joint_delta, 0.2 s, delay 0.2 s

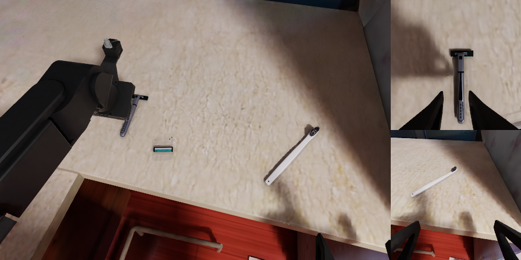R joints 4 6 -2 -106 -5 0 32, 447 -238 52, 94 -1 -33, -1 -100 3, 99. L joints 56 -9 -36 41 34 9 -61, 683 183 45, 47 -4 -88, -8 -100 0, 33. Camera 362 -8 456, 56 6 -83, 10 -100 -1

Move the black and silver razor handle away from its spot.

L499506499486502495510501
